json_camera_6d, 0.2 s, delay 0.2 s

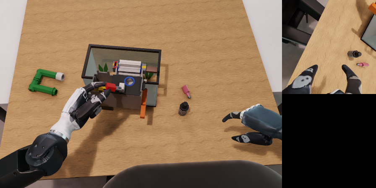R 242 98 720, -46 37 81, -44 -89 15, 44, tips 11 89 175, 12 147 182, -3 97 122, -22 100 124, -41 101 123. L -83 -17 679, 91 -42 0, -30 -64 71, 16, tips -10 99 174, -10 137 185, 4 98 123, 23 100 124, 41 103 123. Camera 886, 0 -45 -89
{"right": {"position": [0.242, 0.098, 0.720], "rotation": [-0.774, 0.286, -0.564, -0.439, -0.885, 0.154], "gripper": 0.044, "thumb": [0.011, 0.089, 0.175], "index": [0.012, 0.147, 0.182], "middle": [-0.003, 0.097, 0.122], "ring": [-0.022, 0.100, 0.124], "little": [-0.041, 0.101, 0.123]}, "left": {"position": [-0.083, -0.017, 0.679], "rotation": [0.292, 0.646, 0.705, -0.296, -0.640, 0.709], "gripper": 0.016, "thumb": [-0.010, 0.099, 0.174], "index": [-0.010, 0.137, 0.185], "middle": [0.004, 0.098, 0.123], "ring": [0.023, 0.100, 0.124], "little": [0.041, 0.103, 0.123]}}

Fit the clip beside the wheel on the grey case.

{"right": {"position": [0.283, 0.113, 0.723], "rotation": [-0.839, 0.189, -0.511, -0.357, -0.899, 0.253], "gripper": 0.050, "thumb": [0.011, 0.089, 0.175], "index": [0.012, 0.147, 0.182], "middle": [-0.003, 0.097, 0.122], "ring": [-0.022, 0.100, 0.124], "little": [-0.041, 0.101, 0.123]}, "left": {"position": [-0.083, -0.041, 0.670], "rotation": [0.110, 0.645, 0.756, -0.277, -0.711, 0.647], "gripper": 0.000, "thumb": [-0.010, 0.099, 0.174], "index": [-0.010, 0.136, 0.185], "middle": [0.004, 0.098, 0.123], "ring": [0.023, 0.100, 0.124], "little": [0.041, 0.103, 0.123]}}
